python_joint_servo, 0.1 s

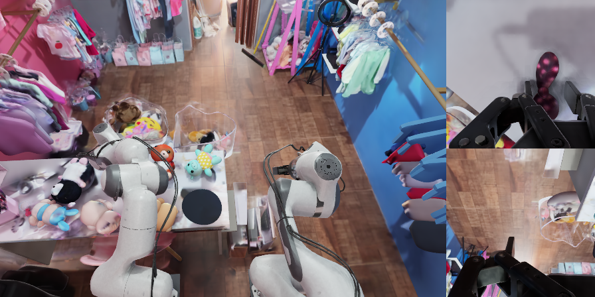R joints -4 -64 -8 -160 -4 126 -10, 345 -311 412, 48 0 -88, -1 100 0, 88. L joints -12 54 38 -91 -42 130 -4, 648 474 17, 0 -1 -100, -71 70 -1, 43. Camera -136 -31 1270, 57 -3 -82, -6 -100 0
right.servo_j([-0.066, -1.112, -0.131, -2.792, -0.065, 2.192, -0.168])
right.gripper.move(0.088)
left.servo_j([-0.210, 0.944, 0.662, -1.583, -0.734, 2.266, -0.076])
left.gripper.move(0.043)

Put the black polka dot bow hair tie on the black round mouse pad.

left.servo_j([-0.208, 0.952, 0.661, -1.579, -0.732, 2.281, -0.094])
left.gripper.move(0.002)
